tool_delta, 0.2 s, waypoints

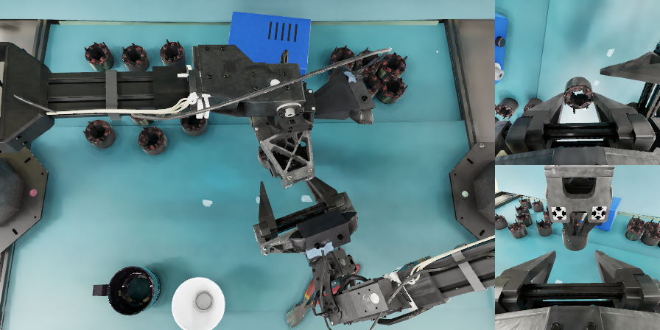R 60 586 141, -33 24 91, 94 -1 34, 64. L 47 567 188, 2 100 0, 34 0 -94, 46. Camera 677, 0 96 28, 100 0 0

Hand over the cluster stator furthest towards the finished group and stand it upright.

R510499533499500500500 L500500500500500500474
